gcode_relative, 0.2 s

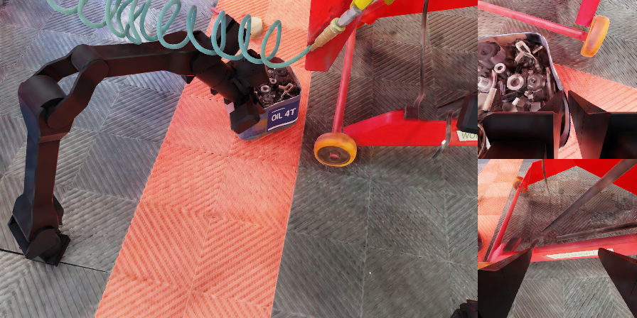R 347 -394 257, 76 1 -65, 1 -100 -1, 86. L 383 43 120, 22 -60 -77, -94 -35 1, 6. Camera -200 -50 790, 54 13 -83, 24 -97 0

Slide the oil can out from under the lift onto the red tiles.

T2 G91 G1 X-8.3 Y2.0 Z0.0 A0.0 B-0.1 C-0.4 S0.0
